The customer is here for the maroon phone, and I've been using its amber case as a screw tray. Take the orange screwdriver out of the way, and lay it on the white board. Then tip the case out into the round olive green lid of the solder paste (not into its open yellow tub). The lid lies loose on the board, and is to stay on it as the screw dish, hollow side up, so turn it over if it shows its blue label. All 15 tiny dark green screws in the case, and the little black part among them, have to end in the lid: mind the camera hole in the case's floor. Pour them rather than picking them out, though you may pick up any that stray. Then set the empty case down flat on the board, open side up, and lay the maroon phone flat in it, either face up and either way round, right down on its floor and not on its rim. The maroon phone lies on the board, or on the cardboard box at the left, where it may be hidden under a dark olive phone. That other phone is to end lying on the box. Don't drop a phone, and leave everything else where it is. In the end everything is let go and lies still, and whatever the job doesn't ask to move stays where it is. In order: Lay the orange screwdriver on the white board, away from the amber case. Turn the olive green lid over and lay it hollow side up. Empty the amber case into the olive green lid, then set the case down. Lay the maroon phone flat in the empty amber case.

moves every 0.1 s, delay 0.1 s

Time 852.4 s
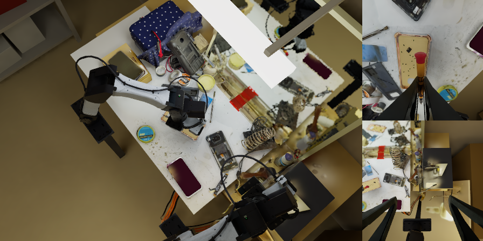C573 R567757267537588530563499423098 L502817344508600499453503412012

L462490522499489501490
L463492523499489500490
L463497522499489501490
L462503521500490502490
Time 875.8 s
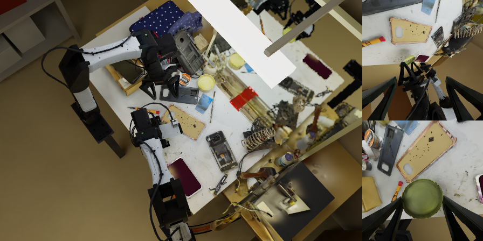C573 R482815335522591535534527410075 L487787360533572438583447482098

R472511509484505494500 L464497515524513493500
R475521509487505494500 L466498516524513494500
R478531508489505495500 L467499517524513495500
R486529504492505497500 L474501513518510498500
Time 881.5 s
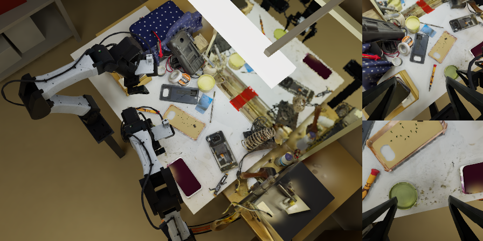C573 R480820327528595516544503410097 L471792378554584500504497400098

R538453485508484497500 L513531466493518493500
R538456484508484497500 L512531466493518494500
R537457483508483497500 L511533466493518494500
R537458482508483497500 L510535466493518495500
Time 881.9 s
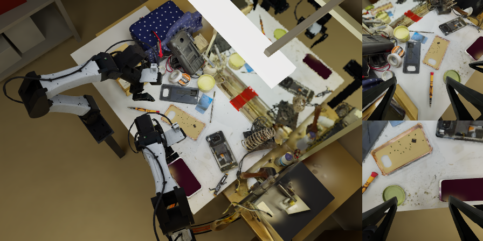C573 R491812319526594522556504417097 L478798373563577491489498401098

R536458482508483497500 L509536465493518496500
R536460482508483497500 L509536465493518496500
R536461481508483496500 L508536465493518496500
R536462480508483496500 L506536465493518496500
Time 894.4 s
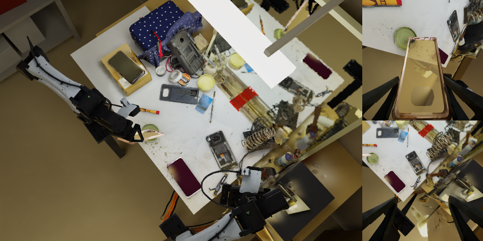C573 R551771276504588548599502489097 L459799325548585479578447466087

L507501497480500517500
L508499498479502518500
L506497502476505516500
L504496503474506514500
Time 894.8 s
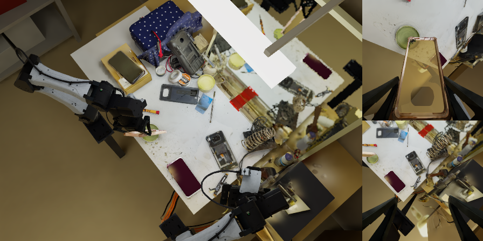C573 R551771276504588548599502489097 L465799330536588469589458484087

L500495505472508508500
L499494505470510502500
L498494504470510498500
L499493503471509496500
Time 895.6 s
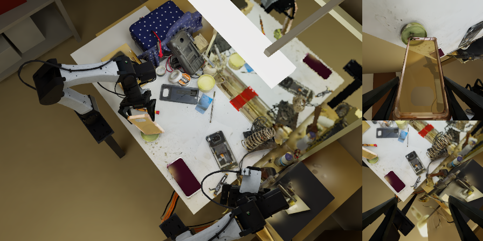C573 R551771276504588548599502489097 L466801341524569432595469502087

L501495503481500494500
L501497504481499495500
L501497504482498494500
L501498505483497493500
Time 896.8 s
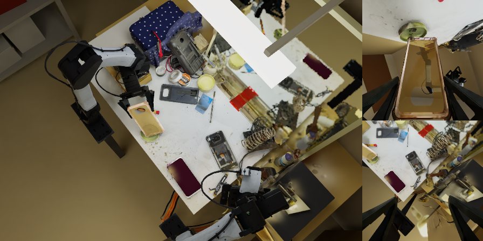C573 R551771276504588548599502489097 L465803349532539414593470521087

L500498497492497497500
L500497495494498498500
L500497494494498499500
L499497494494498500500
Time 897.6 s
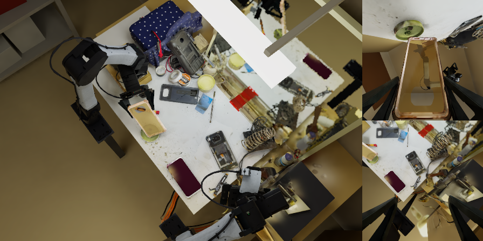C573 R551771276504588548599502489097 L465803350536532412591467525087

L498500498
hold
hold
hold
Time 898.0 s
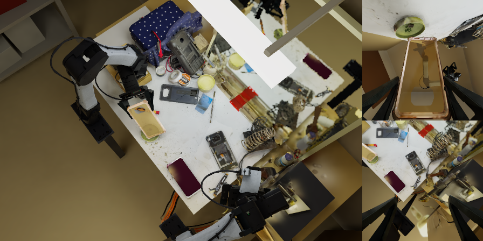C573 R551771276504588548599502489097 L465803349536531412591468526087

hold
L502494495506504501500
L504488491512509501500
L505479486519512500500
L508473487523514499500
L507472487524513499500
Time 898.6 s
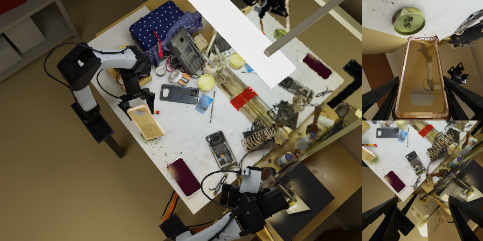C573 R551771276504588548599502489097 L466799345528539412593465515087

L507474488524513500500
L506478488524512500500
L507481488525512499500
L508485489524512497500
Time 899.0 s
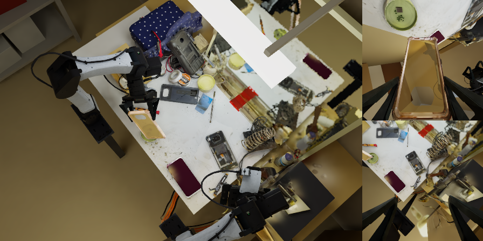C573 R551771276504588548599502489097 L467791339515557419592462491087

L510488491524513495500
L512491493524513493500
L514492494524514491500
L515493496523514489500
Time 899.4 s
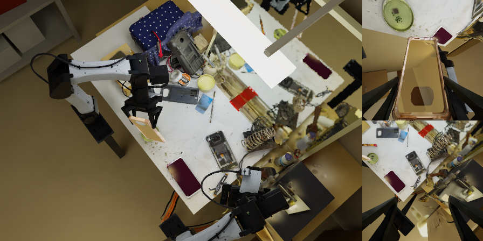C573 R551771276504588548599502489097 L469788333504572430587464467087

L517495497522514488500
L518497498522515488500
L519497499522515487500
L520498500521516485500
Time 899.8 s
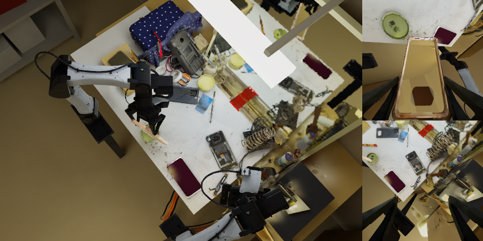C573 R551771276504588548599502489097 L471788329499583444577465446087

L521498501520517483500
L521498503519517482500
L521498504519518481500
L521498506518518480500
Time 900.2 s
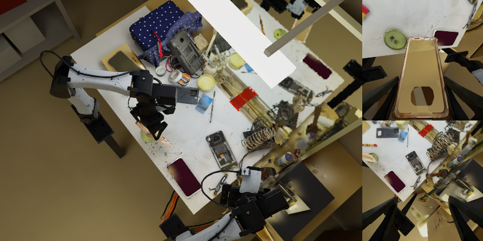C573 R551771276504588548599502489097 L474790328501591458561466428087

L522499507518518479500
L522500509517518478500
L518502510516519479500
L514505512516519480500
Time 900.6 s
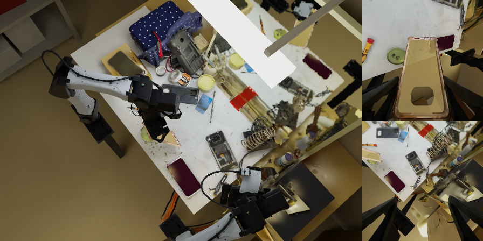C573 R551771276504588548599502489097 L480792328511594469541467415087

L512504513515519479500
L513503514514519478500
L512503515514520478500
L513505517513520478500
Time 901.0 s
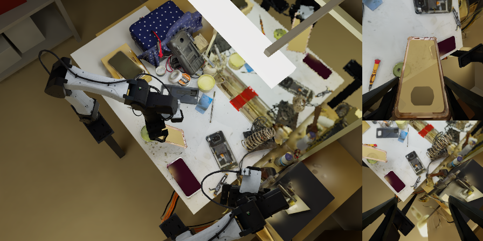C573 R551771276504588548599502489097 L484796330523594475518470406087

L513506519512519479500
L513507522511518478500
L513507523510518478500
L512507522509519478500
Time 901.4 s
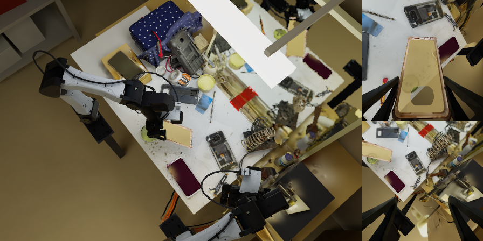C573 R551771276504588548599502489097 L488802335538589476494476403087

L512507520508520478500
L511508518506520478500
L511508516504521478500
L510508515503521479500
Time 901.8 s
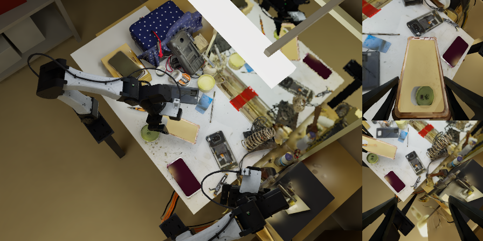C573 R551771276504588548599502489097 L492808342552581473474485405087

L510508513502522479500
L509512512501523479500
L507515510499523480500
L504522505499520484500
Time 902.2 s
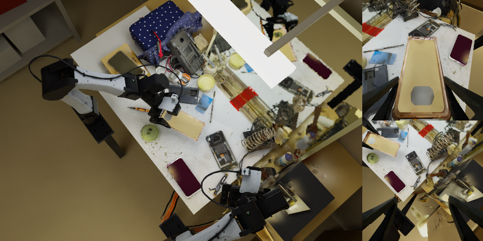C573 R551771276504588548599502489097 L496813349562569464455493411087

L503523500499516487500
L501523497499512490500
L501517499499508492500
L501513499500505495500
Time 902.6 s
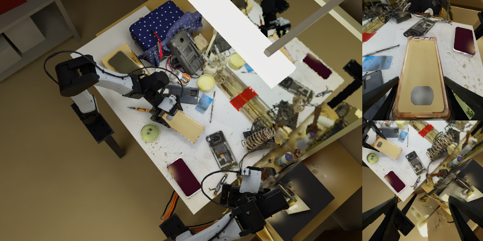C573 R551771276504588548599502489097 L497823351564561453443497418087

L502510500500503496500
L503508500500502497500
L503507501
L503505501
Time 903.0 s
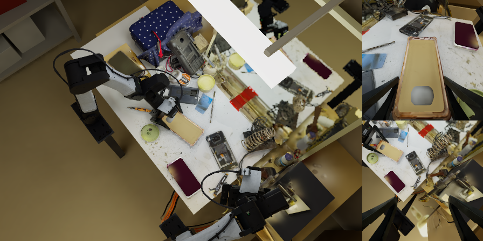C573 R551771276504588548599502489097 L497828350563560451440498420087

L503504502
L503505502
L503505502
L503502502
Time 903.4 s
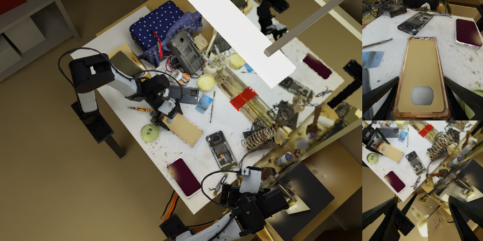C573 R551771276504588548599502489097 L497831350563559450439498420087

L502501502
L501500502
L501501502
L501500503
L501500502
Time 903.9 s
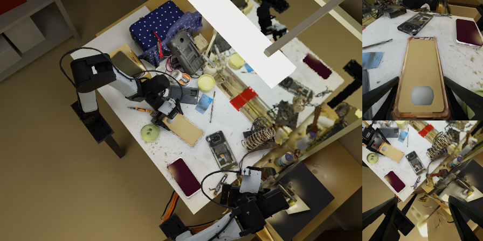C573 R551771276504588548599502489097 L497831350564558450439499421087

L501500502
L501501502
L501501502
L501501502
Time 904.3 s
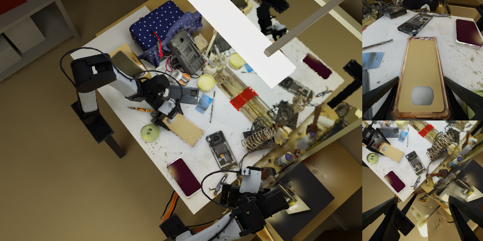C573 R551771276504588548599502489097 L497831350564558450439499421087

L501501502
L501501502
L501501502
L501500502501499500514
L501500502501499500512
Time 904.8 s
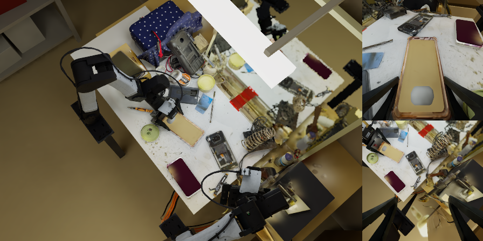C573 R551771276504588548599502489097 L497831350564558450439499421089

L501500501501499500508
hold
hold
hold
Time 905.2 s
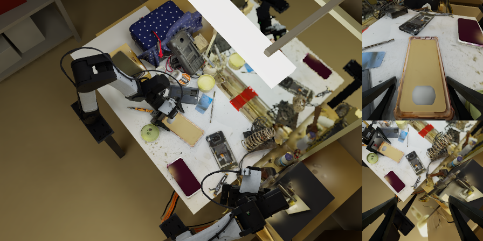C573 R551771276504588548599502489097 L498831351565558451440500420098

R490504503499495499500 L500490499501500497500
R480507506498490499500 L500480499502500494500
R471517508497486499500 L500471499502500495500
R467525509496484498500 L503463499501501495500
R470526508496485498500 L505464499500501495500
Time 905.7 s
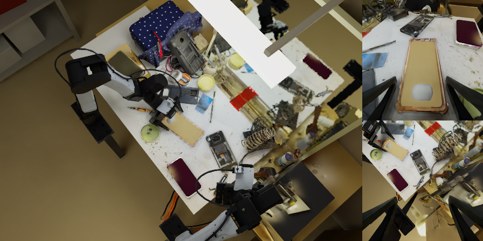C573 R545774278499588547600502498097 L496828350565559452440501420098

R471529506496485498500 L504465505501498497500
R472531506496486498500 L502466510501495499500
R472532506496486498500 L502466514502492498500
R472533506496486498500 L501464518503490499500
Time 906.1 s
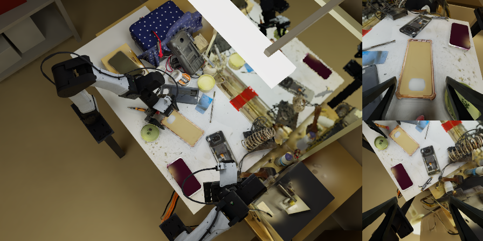C573 R536783281493590543599501514097 L492823351563562454443497418098

R471534505496486498500 L497464519503488502500
R472533504496487498500 L497463521503488502500
R472533504496488499500 L498461522504487501500
R472534505496488499500 L497462523503486502500
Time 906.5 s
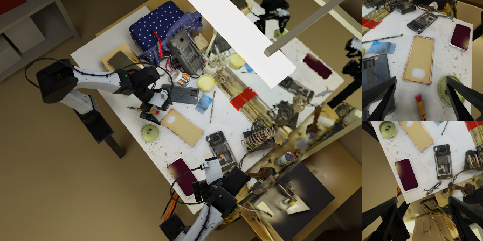C573 R527794284488592538595500531097 L486817355562569462453493412098

R472534504496489499500 L496463522503487502500
R472534503495489499500 L496462523504486502500
R472535503495489499500 L494462522504486502500
R474534503495489499500 L495462522504487501500
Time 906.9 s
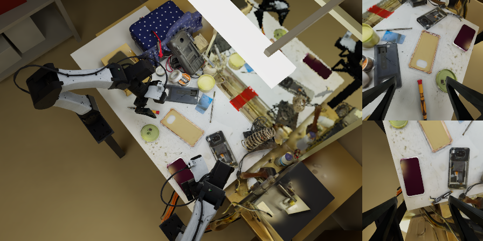C573 R518804287484593534589499545097 L481811360558576471467490406098

R475535502494489499500 L491460524504485503500
R475535502494489499500 L487458526504483506500
R483526499495493500500 L494464521505487502500
R491516496496498500500 L494463523506486501500
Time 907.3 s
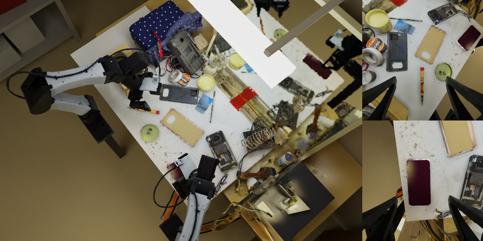C573 R509814290480594528582500557097 L474803366553583481483488402098

R497507496 L486463524504485505500
R497505497 L491466520504488502500
R497505496 L492463522506487502500
R497505496 L484463522505485506500
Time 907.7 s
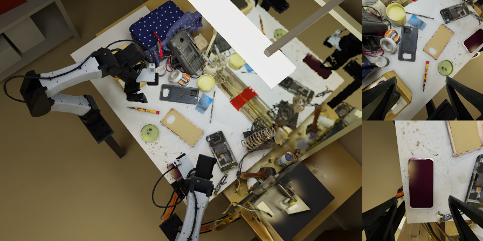C573 R508816290480594527582501558097 L469797372546588489498489401098

R499504497 L490467520505487503500
R500502499 L490467523505486503500
L484469522503485506500
L489471520504488504500
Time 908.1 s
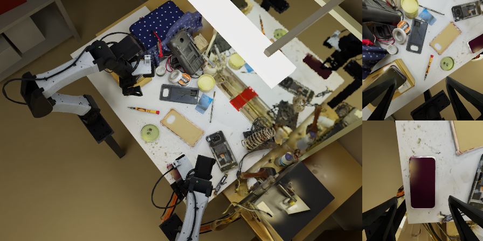C573 R508817289480595526582502558097 L463790377538592497513491401098

L491472519505489503500
L489475516504489504500
L490474516504489504500
L492476515504491502500
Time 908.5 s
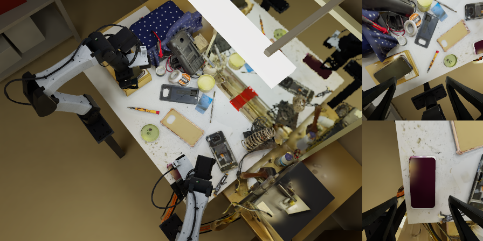C573 R508817289480595525582502558097 L458784381530595502525494403098

L496481511504494500500
L496483510504495500500
L496483508503495500500
L496483509503495500500
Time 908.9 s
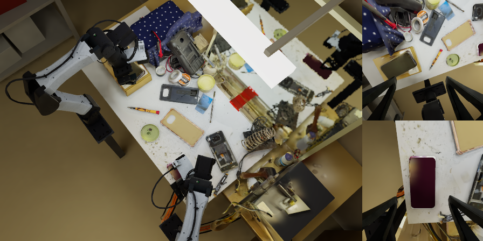C573 R508817289480595525582502558097 L455781384525597505531497405098

L497483508503495500500
L497483508503495500500
L497483508503495500500
L498484507503496499500
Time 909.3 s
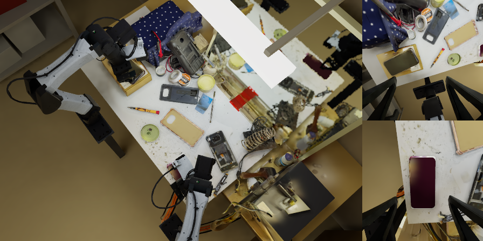C573 R508817289480595525582502558097 L453779386522597506535498406098

L499486505503497498500
L500488504503498498500
L501488503503498497500
L501488503503499497500
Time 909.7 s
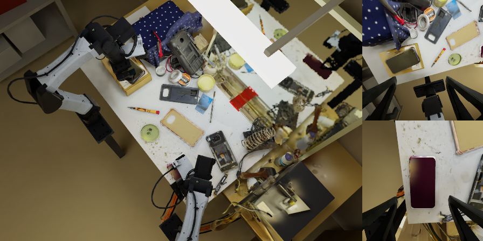C573 R508817289480595525582502558097 L453779387521598507537499407098

L502488502503499497500
L501491502502499498500
L500494501
L500497500
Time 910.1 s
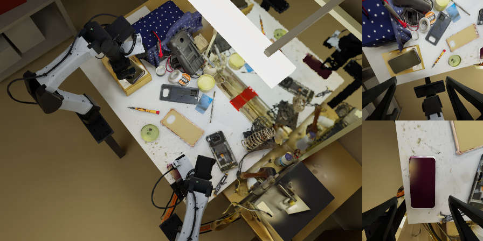C573 R508817289480595526582502558097 L453776387522597509538500407098

hold
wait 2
R496510506
R494519510
R493524509
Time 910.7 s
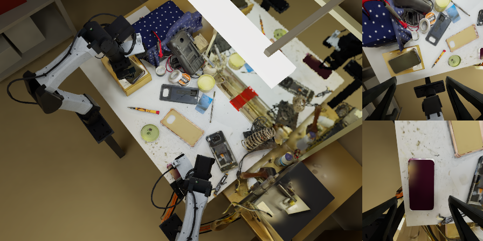C573 R507818291480594528581499559097 L453776387522597509538500408098

R494524504495502501500
R497516502496503500500
R499514499497503500500
R501514498497503500500
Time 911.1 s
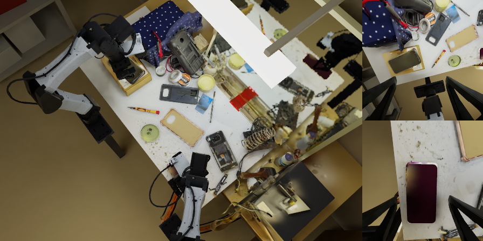C573 R505823294480594528581500559097 L453776387523597509538500408098

R501515497496502500500
R500515497496501500500
R500513498
R500513498
